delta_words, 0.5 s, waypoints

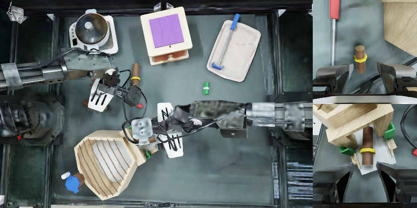R -20 583 -56, -47 83 -32, -19 26 95, 40. L -217 623 65, -34 88 -34, -21 -42 -88, 46. Camera 702, -3 100 9, 100 3 0

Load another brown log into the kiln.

R down 3 tipaway 0 open 1 L left 4 down 55 near 11 ccw 3 open 1
